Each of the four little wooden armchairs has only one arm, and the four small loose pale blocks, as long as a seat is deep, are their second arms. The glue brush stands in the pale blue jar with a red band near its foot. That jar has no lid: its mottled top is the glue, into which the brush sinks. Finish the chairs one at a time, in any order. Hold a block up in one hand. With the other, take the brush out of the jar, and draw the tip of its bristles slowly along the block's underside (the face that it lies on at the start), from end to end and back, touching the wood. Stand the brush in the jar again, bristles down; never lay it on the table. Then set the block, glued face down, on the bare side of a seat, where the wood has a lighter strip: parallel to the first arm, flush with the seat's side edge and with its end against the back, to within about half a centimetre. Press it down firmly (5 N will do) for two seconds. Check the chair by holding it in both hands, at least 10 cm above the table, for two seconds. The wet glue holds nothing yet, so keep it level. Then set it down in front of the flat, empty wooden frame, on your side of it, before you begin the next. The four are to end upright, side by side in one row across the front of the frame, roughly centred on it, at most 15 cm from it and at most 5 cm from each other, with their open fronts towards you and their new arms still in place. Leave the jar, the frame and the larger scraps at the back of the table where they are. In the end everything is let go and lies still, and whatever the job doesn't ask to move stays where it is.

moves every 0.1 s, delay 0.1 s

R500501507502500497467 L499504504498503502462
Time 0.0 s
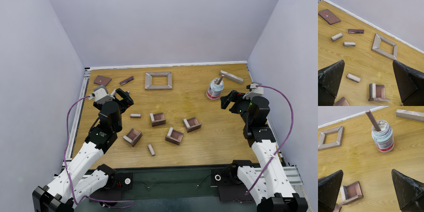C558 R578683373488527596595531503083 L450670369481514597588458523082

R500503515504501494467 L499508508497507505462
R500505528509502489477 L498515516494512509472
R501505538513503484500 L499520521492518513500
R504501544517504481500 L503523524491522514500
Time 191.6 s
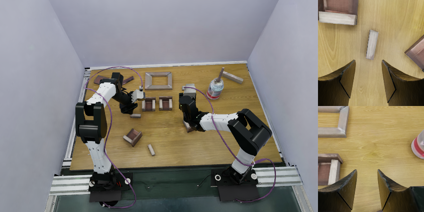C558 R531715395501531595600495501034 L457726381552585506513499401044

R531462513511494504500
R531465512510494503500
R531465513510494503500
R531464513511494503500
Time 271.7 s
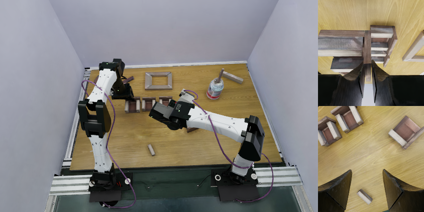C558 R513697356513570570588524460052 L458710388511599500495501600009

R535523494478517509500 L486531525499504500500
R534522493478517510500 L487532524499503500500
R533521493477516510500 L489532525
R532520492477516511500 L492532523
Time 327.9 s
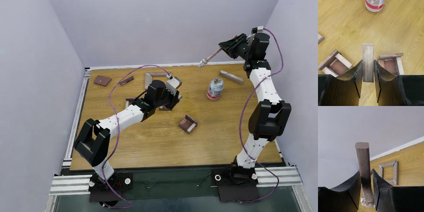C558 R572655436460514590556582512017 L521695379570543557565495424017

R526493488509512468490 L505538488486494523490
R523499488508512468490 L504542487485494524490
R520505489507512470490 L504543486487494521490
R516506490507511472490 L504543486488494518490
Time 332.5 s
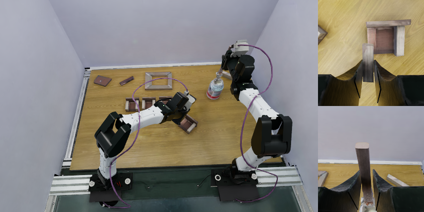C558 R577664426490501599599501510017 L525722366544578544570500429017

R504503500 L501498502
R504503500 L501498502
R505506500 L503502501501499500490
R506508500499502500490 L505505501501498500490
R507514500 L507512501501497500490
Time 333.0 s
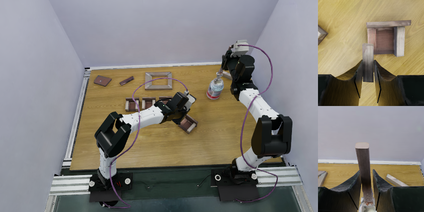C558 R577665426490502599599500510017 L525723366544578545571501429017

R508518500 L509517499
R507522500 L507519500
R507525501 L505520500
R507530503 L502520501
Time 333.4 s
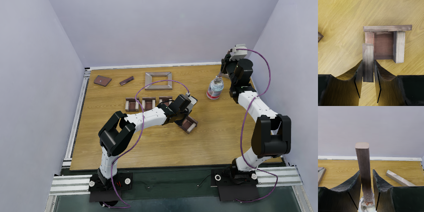C558 R578670425490503599600500510017 L527726367543578546572501431017

R507535505 L502519502
R507543506 L503516502
R507552507 L503513503
R507546507 L502509503
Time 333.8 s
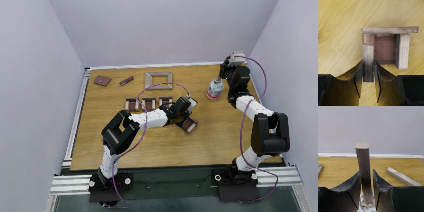C558 R578680424490502600600500510017 L528732367543578546572501431017

R507543506 L502507503
R507541506 L503505504
R507535505 L502504504
R507536505 L504503505
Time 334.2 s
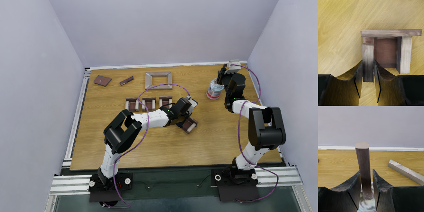C558 R578691424490503600600500510017 L529734368543578546572501431017

R507531505 L506500507
R506520505 L507498508
R506516504 L507497508
R506511503 L504497506
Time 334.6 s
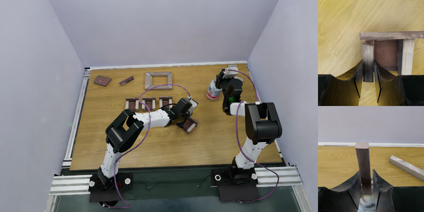C558 R578699425490502600600500510017 L529736368542578545572501431017

R506510503 L503497505
R506512503 L502497505
R506514502498502500490 L503497505
R506515502497502500530 L503497504
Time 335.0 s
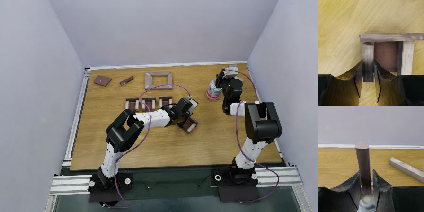C558 R578698425490500600600500510017 L530736369542578546572501431017

R506515502497502500530 L503497504
R506516502497501500527 L502496504
R505516502497501500500 L502497505
R505516502496501500500 L502497504
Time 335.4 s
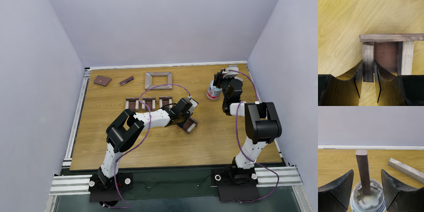C558 R578698425491499600600500509046 L530736369542578546572501431017

R505517502496501500500 L502497504
R505518502496501500500 L502497504
R505513495496501500500 L502497504
R506507487496501499500 L502497504
R506501480496501499500 L502497504
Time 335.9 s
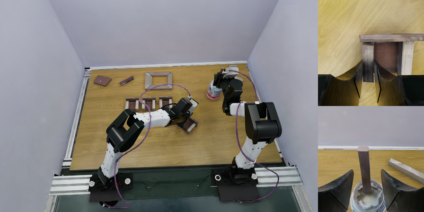C558 R578697425491498600600500509046 L530736369542578546572501431017

R506491478 L502497503
R506486480 L501497502
R506494483497501500500 L501497501
R506505486494501500500 L500498501
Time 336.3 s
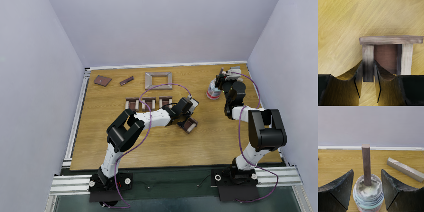C558 R579692418491496600600499509046 L530736369543578546572501431017

R506511489493501500500 L500498501
R506512491493501500500 L500498501
R505511492494501500500 L500498500
R506509492494501500500 L500498500
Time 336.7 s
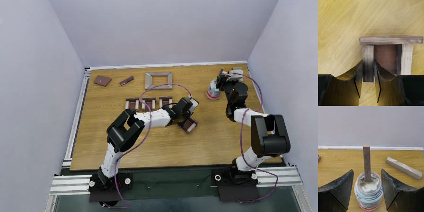C558 R579690415491497600600499509046 L531736369543578546572501431017

R505509492494501500500
R505509493495501500500 L500498501
R505511496495501500500 L500498500
R505514498494501500500
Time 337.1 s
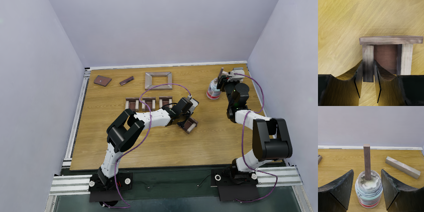C558 R579688412491497600600499509046 L531736369543578546572501431017

R505515499494501500500
R505514499495501500500
R505513500495501500500
R505512500495501500500
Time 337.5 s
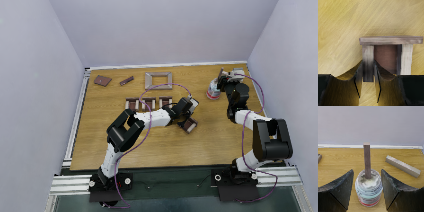C558 R579689412491498600600500509046 L531736369543578546572501431017

R505512500496501500500
R505511500496501500500
R505511500496501500500
R505511500496501500500
R505511500496501500500
R505511500496501500500
R505511500496501500500
R505511500496501500500
R503509500496500500500
R501508500
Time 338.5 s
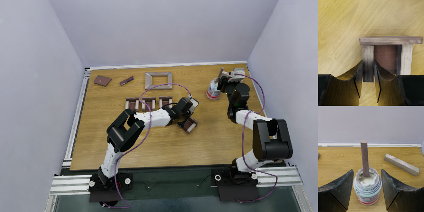C558 R581690412492500600600500508046 L531736370543578546572501431017

R499506500
R498503501
R498502501
R498501501
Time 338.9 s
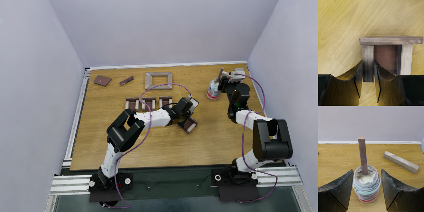C558 R581691412493502600600500507046 L531736370543578546572501431017

R498501501
R498501501
R498501501
R498501501
R498501501
R498501501 L499500501500499500490
L498502502500498501490
L497504502
L497507501500499502490
L497510500
L497513499498499503490
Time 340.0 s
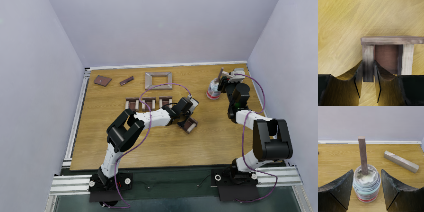C558 R581691412493502600600500507046 L530736370542578546573502431017

L497512499
L498512499
L493520495497500504490
L488527491495500507490
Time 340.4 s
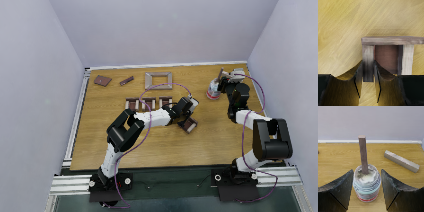C558 R581692412492503600600500508046 L530735370542578547573502431017

R500498500 L488528491495500507490
R500498500 L484533487493500508490
R500498500 L482535486493500509490
L480537484492500510490
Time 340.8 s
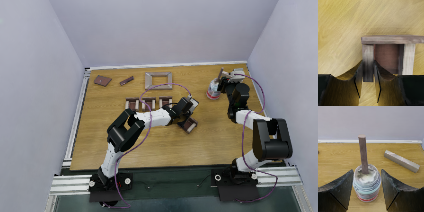C558 R581692412492503600600500508046 L530736370541579546573502431017

R500498500 L480537484492500510490
R500498500 L478540483491500511490
R500498500 L477542481491500511490
R500498500 L475544480490500512490
L474546479489500513490
L472548477489500514490
L471550476488500514490
R500498500 L471550476488500514490
L471550476488500514490
L471550476488500514490
L471550477488500514490
L471549477488500514490
L471548477488500514490
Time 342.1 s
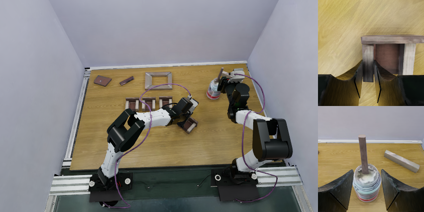C558 R581692412492503600600500508046 L530737370541579546573502431017

L471548477488500514490
L471548477488500514490
L471548477488500514490
L471548477488500514490
L471548477488500514490
L471548477488500514490
L471548477488500514490
L471548477488500514490
L471548477488500514490
L471548477488500514490
L471548477488500514490
L471548477488500514490
L471548477488500514490
L471548477488500514490
L471548477488500514490
L471548477488500514490
L471548477488500514490
L471548477488500514490
L471548477488500514490
L471548477488500514490
L471548477488500514490
L471548477488500514490
L479537483491500510490
L487525489494500507490
L494514495497500503490
L501503501500500500490
L503503502
L504502503501500499490
L504502503
L504502503
L504503503
L504502503
L502509502499500500490
L501515500498500501490
L497521497497500503490
L492527493495500505490
L489531491494500507490
L486535488493500508490
L484538487492500509490
L484538487492500509490
L482540485491500510490
L481543484491500510490
L479545483490500511490
L478547481490500512490
L476549480489500512490
L476550480489500513490
L476550480489500513490
L476550480489500513490
L476550480489500513490
L476550480489500513490
L476550480489500513490
L476550480489500513490
L476550480489500513490
L476550480489500513490
L476550480489500513490
L476550480489500513490
L476550480489500513490
L476550480489500513490
L476550480489500513490
L476549480489500513490
L476550480489500513490
L476550480489500513490
L476550480489500513490
L476550480489500513490
L476549480489500513490
L476550480489500513490
L476550480489500513490
L476550480489500513490
L476550480489500513490
L476550480489500513490
L476550480489500513490
L476550480489500513490
L476550480489500513490
L476550480489500513490
L482537485492500510490
L488525490495500506490
L493513495497500503490
L499501500500500501490
L501497502500500500490
L504494504501500499490
L504494504
L504494504
L504494504
L505494504
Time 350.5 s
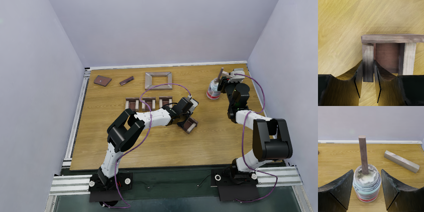C558 R581692412492502600600500508046 L529736369540579546573502431017

L505494504
L505494504
L505494504
L505494504
L505495504
L505495504
L504497503
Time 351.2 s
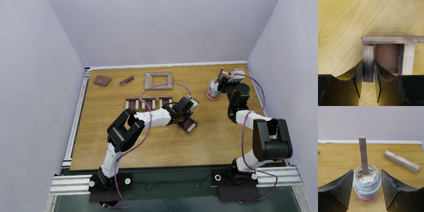C558 R581692412492502600600500508046 L530736370540579546573502431017

L503498503
L503498503
L503498503
L503498503
L503498503
L503498503
L502498502
L502499502
L502499502
L502499502
L502499502
L502499502
L502499502
L502500502
L501500502
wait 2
L502500501
L503499501500500498490
L503503501
L502506500499500500490
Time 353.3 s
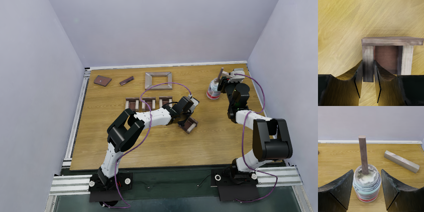C558 R581692412492502600600500508046 L530735370541579546573502431017

L501510500
L500513499498500502490
L499513498
L498514497498500502490
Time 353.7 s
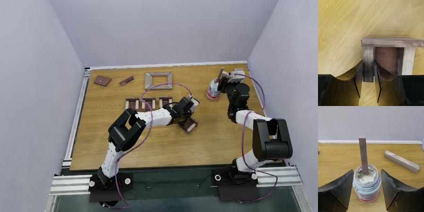C558 R581692412492502600600500508046 L531736371541579546573502431017

L497514497498500502490
L497514497498500502490
L493520493496500504490
L488526489494501506490
L484531486493501508490
L481534484492501509490
L479537482491500510490
L479537482491500510490
L477539480490500511490
L476541479489501512490
L474544477489501513490
L472545476488501513490
L471548475488501514490
L470548474487501514490
L470548474487500514490
L470548474487500514490
L470548475488501514490
L470548474488501514490
L470548474488501514490
L470548474487500514490
L470548474487500514490
L470548474487501514490
L470548474487501514490
L470548475488501514490
L469548475488500515490
L469548475488500515490
L470548474487500514490
L470548474487501514490
L470548474487501514490
L470548474487501514490
L470548475488501515490
L470548475488500515490
L469548475488500515490
L470548474487501514490
L470548474487501514490
L470548474487501514490
L470548474488501514490
L469548475488500515490
L469548475488500515490
L470548474487501514490
L470548474487501514490
L470548474487501514490
L477536481491500511490
L484524488494500507490
L491513494497500504490
L499501500499500500490
L499502500499500500524
L498502499499500501524
L499502499499500501523
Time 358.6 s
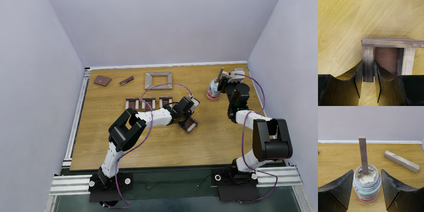C558 R581692412492502600600500508046 L531737371541579546573502431017

L498503499
L498503499
L497504498
L497503498
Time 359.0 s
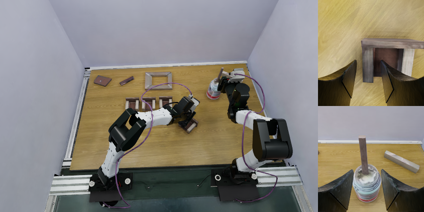C558 R581692412492502600600500508046 L531736371541578546573502431040

L496492497
L495481496
L496468491502500497500
L497457486506500494500
L501459481511501488500
L506467478515501483500
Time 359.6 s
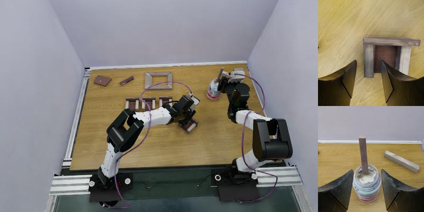C558 R581692412492502600600500508046 L531733371542578547573502432040

L514480477517501480500
L518488479518501479500
L520487484519500477500
L520480487520499475500
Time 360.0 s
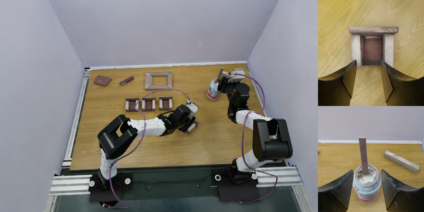C558 R581692412492502600600500508046 L533730362552564556571504430040

L520475491519499475500
L517478492517499477500
L514487495513499481500
L510499498510499486500
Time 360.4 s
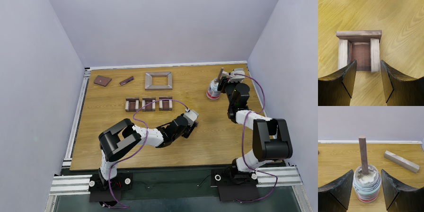C558 R581692412492502600600500508046 L537728359562544565571503430040

L505507499506499491500
L501513498503500495500
L500511497502500497500
L500510496
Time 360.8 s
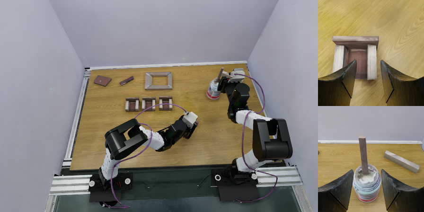C558 R581692412492502600600500508046 L540730360565534568572501431040

L499513496
L497514495
L497513495
L497513494
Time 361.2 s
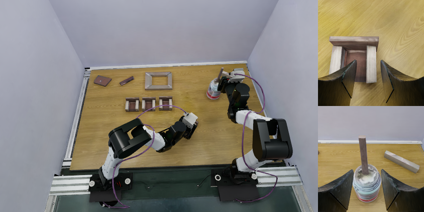C558 R581692412492502600600500508046 L541732361565533568572500431040

L497514494
L496513494
L496510494
L496506494
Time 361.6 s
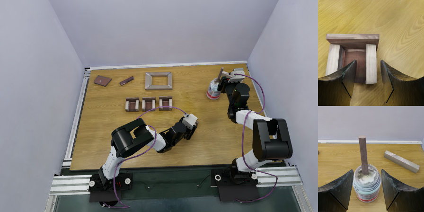C558 R581692412492502600600500508046 L541735361565532568572500431040

L496505494
L495506494
L495506494
L495506493
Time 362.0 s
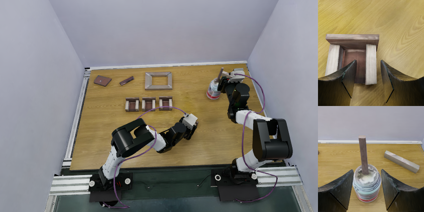C558 R581692412492502600600500508046 L541734361566532569572500431040

L495507493
L495507493
L495507493
L495507493
L495507493
L496506494
L498503496
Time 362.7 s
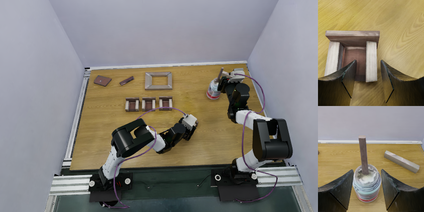C558 R581692412492502600600500508046 L540736360565532568572500431040

L499501498
hold
hold
hold
